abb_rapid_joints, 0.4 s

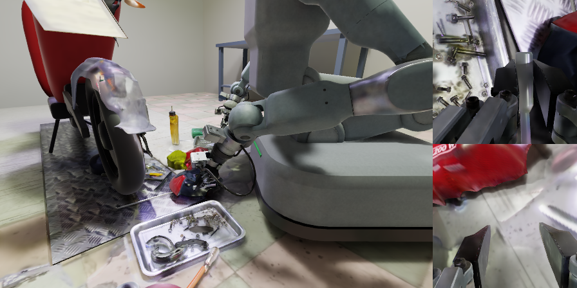R joints -130 26 44 88 66 -11 -34, 163 -442 131, 37 45 -82, 13 -89 -43, 41. L joints 98 -67 -10 -114 -59 24 -31, 257 110 114, 49 -24 -84, 23 -89 39, 14. Camera 196 767 497, -1 -94 -33, -100 1 0
T_ROB_R: MoveAbsJ [-129.9,25.7,44.0,87.9,66.4,-10.7,-34.2], vmax, fine, tool0;
T_ROB_R: g_MoveTo 41.3;
T_ROB_L: MoveAbsJ [98.4,-67.3,-10.5,-114.4,-58.9,24.4,-31.3], vmax, fine, tool0;
T_ROB_L: g_MoveTo 14.1;

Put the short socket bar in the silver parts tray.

T_ROB_R: MoveAbsJ [-132.8,27.0,46.2,79.1,58.4,-4.6,-30.9], vmax, fine, tool0;
T_ROB_R: g_MoveTo 42.3;
T_ROB_L: MoveAbsJ [99.1,-68.8,-11.9,-111.4,-57.0,21.8,-45.6], vmax, fine, tool0;
T_ROB_L: g_MoveTo 0.0;
